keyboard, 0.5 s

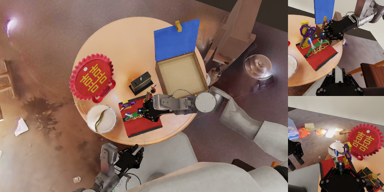R -13 956 173, -87 49 -2, -2 0 100, 6. L -18 966 35, 59 49 64, 81 -38 -45, 19. Camera 1176, 0 97 24, 100 0 0

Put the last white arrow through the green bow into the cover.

R> d5 r3 z12 L> a33 f9 w43 k2 e5 j1
